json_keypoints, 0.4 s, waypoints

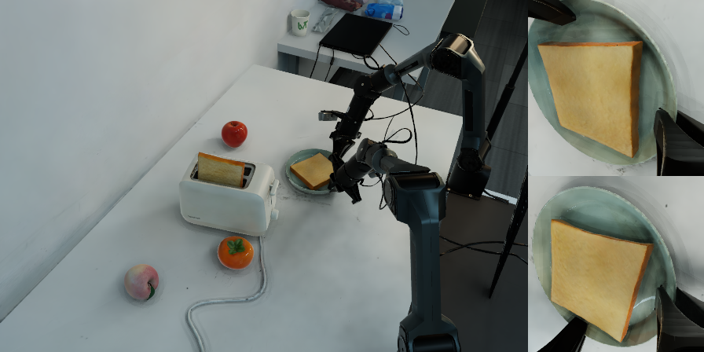R 356 -256 22, 16 42 -90, -32 -84 -44, 5. L 317 -123 23, 41 -19 -89, -73 52 -44, 5. Camera 103 773 935, 31 -65 -69, -90 -44 1
{"right": {"points": [337.1, -306.3, 129.7, 359.7, -246.0, 27.6, 351.7, -266.9, 16.6]}, "left": {"points": [267.8, -100.9, 130.2, 307.9, -116.7, 17.5, 326.2, -129.8, 28.7]}}

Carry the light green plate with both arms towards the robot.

{"right": {"points": [337.4, -307.3, 177.0, 359.4, -249.0, 74.0, 353.0, -265.7, 65.1]}, "left": {"points": [266.6, -100.8, 176.6, 308.5, -117.7, 65.0, 323.1, -128.2, 73.8]}}
